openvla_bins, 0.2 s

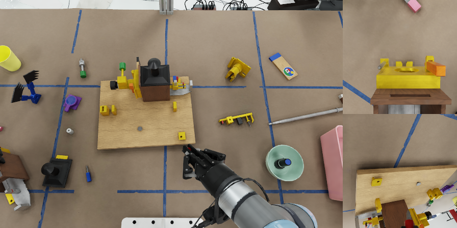R 47 100 614, -49 -41 77, -87 20 -45, 13. L -551 169 668, 3 40 92, 81 -55 21, 88. Camera 796, 1 -35 -94

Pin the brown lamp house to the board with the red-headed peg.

128 128 128 128 128 128 0 128 129 131 128 128 128 255
